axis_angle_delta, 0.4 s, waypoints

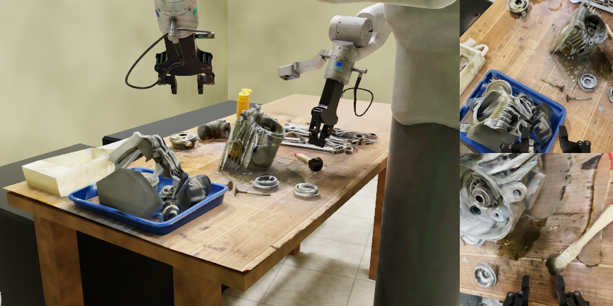R 244 -77 77, 14 36 -92, -16 -91 -38, 31. L 360 272 242, 31 -59 -74, -88 -47 1, 36. Camera -85 950 373, 45 -84 -30, -88 -47 0

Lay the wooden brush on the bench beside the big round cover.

right position: 1.2 -2.8 -0.2; rotation: -0.24 0.26 -0.93 27.5; gripper: 3.0
left position: 0.0 0.0 0.0; rotation: 0.89 -0.31 -0.32 0.1; gripper: 3.6
